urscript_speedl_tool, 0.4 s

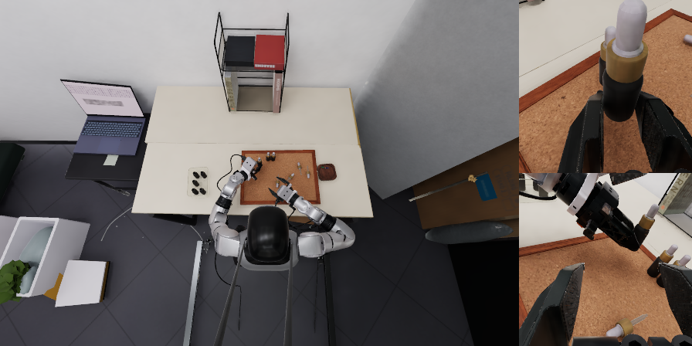R 56 914 296, -71 25 66, 58 -32 74, 57. L -13 966 415, 64 39 66, 73 -3 -68, 22. Camera 1045, -1 93 36, 100 1 0

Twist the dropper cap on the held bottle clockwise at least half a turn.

speedl(in_tool([-0.019, 0.003, 0.005, 0.34, 0.22, -0.37]), a=5) # right
rq_move(75) # right
speedl(in_tool([-0.016, -0.051, 0.064, 0.45, -0.02, -0.21]), a=5) # left
rq_move(255) # left
